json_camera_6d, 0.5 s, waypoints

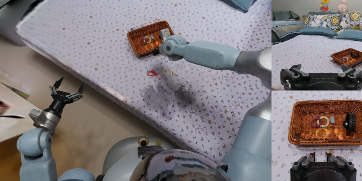R 118 -234 955, -17 -14 97, 94 -33 11, 26. L -286 -51 718, 25 -80 55, 97 23 -11, 104. Camera 926, 0 -33 -94
{"right": {"position": [0.118, -0.234, 0.955], "rotation": [-0.305, -0.933, -0.191, 0.937, -0.329, 0.114], "gripper": 0.026}, "left": {"position": [-0.286, -0.051, 0.718], "rotation": [0.038, -0.562, -0.826, 0.968, 0.225, -0.108], "gripper": 0.104}}

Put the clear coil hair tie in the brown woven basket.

{"right": {"position": [0.187, -0.107, 0.971], "rotation": [-0.312, -0.938, -0.148, 0.937, -0.330, 0.115], "gripper": 0.027}, "left": {"position": [-0.286, -0.051, 0.718], "rotation": [0.038, -0.562, -0.826, 0.968, 0.225, -0.108], "gripper": 0.104}}
